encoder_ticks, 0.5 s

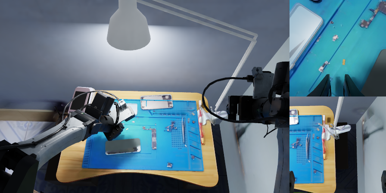R joints -13 77 97 -83 -5 -11, 279 -317 298, 46 -1 -89, -1 -100 0, 98. L joints -27 95 53 -22 13 25, 315 67 50, 29 -39 -87, -82 -57 -1, 18. Camera -3 -34 864, 49 1 -87, 3 -100 0
1904,2929,3155,1104,1989,1926,98,1741,3127,2657,1797,2195,2336,18

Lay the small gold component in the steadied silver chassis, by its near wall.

1904,2929,3155,1104,1989,1926,98,1737,3136,2645,1810,2209,2346,18
